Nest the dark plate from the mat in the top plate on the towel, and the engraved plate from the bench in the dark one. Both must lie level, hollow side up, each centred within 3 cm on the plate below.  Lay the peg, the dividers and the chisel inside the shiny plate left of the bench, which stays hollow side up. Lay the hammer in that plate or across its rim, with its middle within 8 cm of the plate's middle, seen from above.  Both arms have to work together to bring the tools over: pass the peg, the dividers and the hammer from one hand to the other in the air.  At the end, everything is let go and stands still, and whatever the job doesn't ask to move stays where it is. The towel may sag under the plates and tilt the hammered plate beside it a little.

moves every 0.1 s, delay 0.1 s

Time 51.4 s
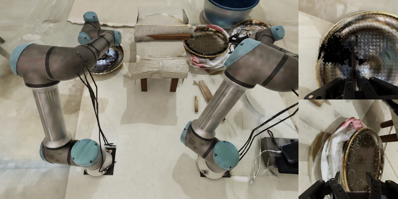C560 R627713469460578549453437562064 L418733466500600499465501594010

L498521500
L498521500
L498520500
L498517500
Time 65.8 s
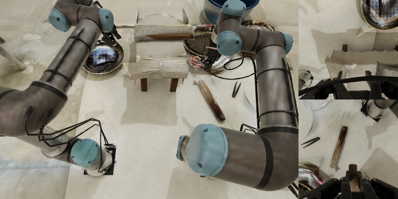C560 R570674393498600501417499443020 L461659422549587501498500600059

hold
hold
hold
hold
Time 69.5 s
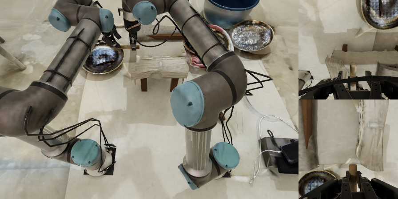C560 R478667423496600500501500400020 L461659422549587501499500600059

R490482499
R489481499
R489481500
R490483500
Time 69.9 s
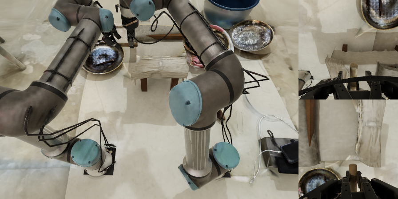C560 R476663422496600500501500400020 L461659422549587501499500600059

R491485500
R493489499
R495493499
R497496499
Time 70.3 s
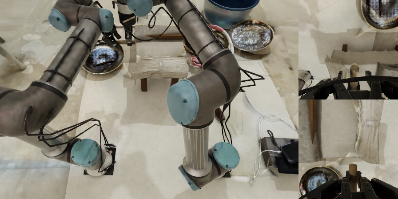C560 R474659422496600500501500400020 L461659422549587501499500600059

R499498499
hold
hold
L500500500500500500460
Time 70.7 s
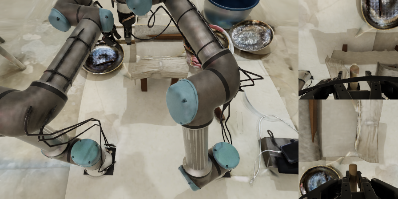C560 R473658422496600500501500400020 L461659422549587501499500600059

L500500500500500500460
L500500500500500500460
hold
L500500500500500500460
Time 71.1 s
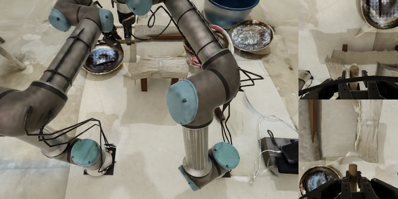C560 R473658422496600500501500400020 L461659422549587501499500600035

L500500500500500500474
L500500501500500500480
L500500501500500500480
R500501500500500500525 L500500501500500500480
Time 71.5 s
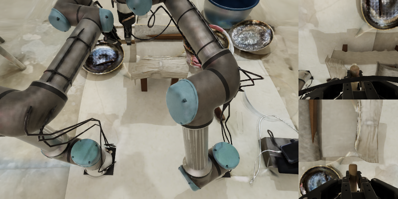C560 R473658422496600500501500400020 L461659422549587501498500600021

R500501500500500500525
R500500500500500500525
R500500500500500500525
R501495500500500500515
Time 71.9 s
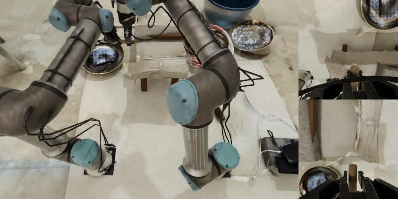C560 R473659422496600500501500400045 L461659422549587501499500600021

R502492500
R504487500
R505483501
R506481501
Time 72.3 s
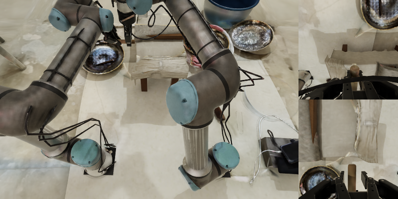C560 R474657422496600500501500400045 L461659422549587501499500600021

R507480501
R507480501500500500524
R507480501500500500524
R507481501500500500524
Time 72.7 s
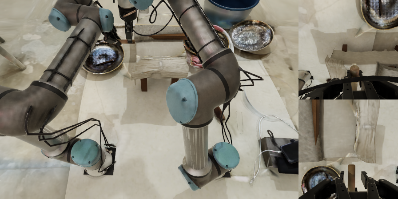C560 R475652422496600500501500400045 L461659422549587501499500600021

R506483501500500500524
R505488501500500500508
R503492501
R502496501
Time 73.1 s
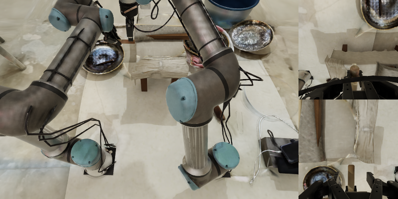C560 R477648422496600500501500400069 L461659422549587501499500600021

R501498501
hold
L497506508500499500490
L488523531500496499490
L472549564500492499490
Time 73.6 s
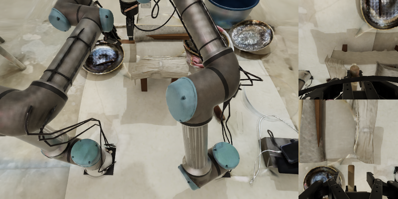C560 R477647422496600500501500400069 L461659423549587501498500600021

L450581597500487498490
L455571585500488498490
L434596599500485498490
L447575572500489499490
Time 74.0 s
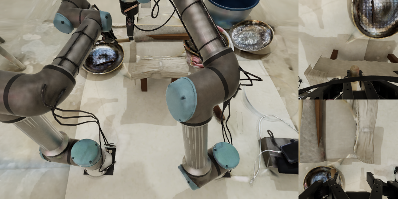C560 R477647422496600500501500400069 L452674441550586505490500599021

L426600582500486498490
L441578560500490499490
L421601566500487498490
L438578548500490499490
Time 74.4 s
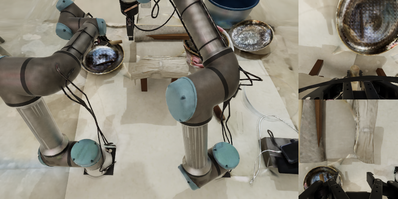C560 R477647422496600500501500400069 L434697461550586510478501598021

L424594548501488499490
L422597542501488499490
L438577531501491499490
L448564523501492499490
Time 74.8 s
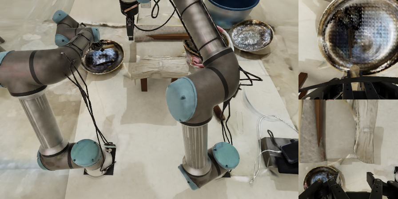C560 R477647422496600500501500400069 L416720471550585516469501595021

L467541514500495499490
L480524508
L489513504
L495506502
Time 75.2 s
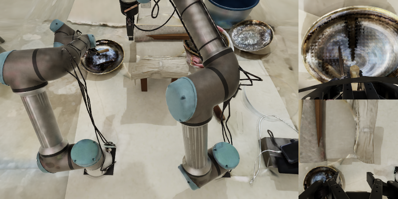C560 R477647422496600500501500400069 L408729474550585518465501594021

L497503502
L499501501
hold
hold
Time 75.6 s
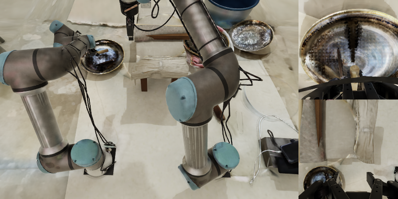C560 R477647422496600500501500400069 L407730474550585518465501594021

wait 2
L500502500
L500505501
L500510501
L500514501
L500517501
L500519501
L500520500
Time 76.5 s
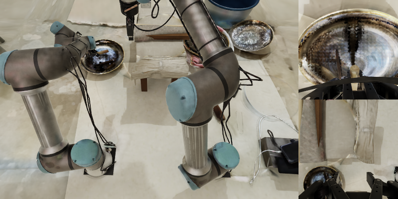C560 R477647422496600500501500400069 L407732475550585518465501594021

L500520500
L500519500
L500518500
L500515499
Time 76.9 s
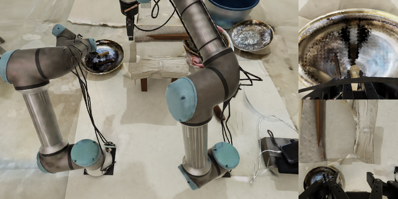C560 R477647422496600500501500400069 L407737475550585518465501594021

L500513499
L500509499500500500518
L500506499500500500518
L500504499500500500518
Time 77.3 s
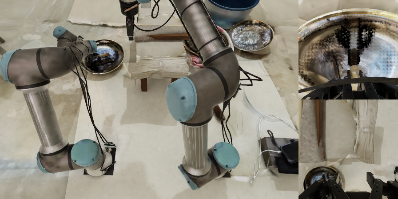C560 R477647422496600500501500400069 L407740476550585518465501594021

L500502499500500500518
L500499499500500500509
L500496499
L500491499
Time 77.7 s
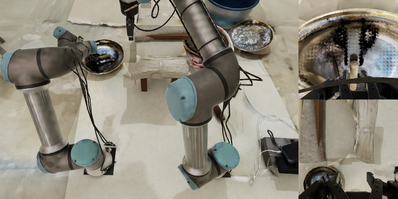C560 R477647422496600500501500400069 L407740475550585518465500594039

L500486499
L500481499
L500478500
L500476501500500500523
L500476501500500500523
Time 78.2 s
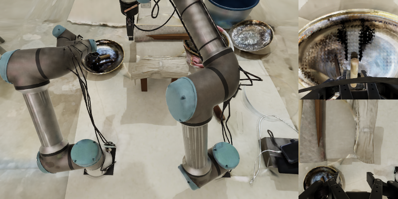C560 R477647422496600500501500400069 L407737475550585518465501594038

L500476501500500500523
L500476501500500500522
L500478500500500500507
L500481500
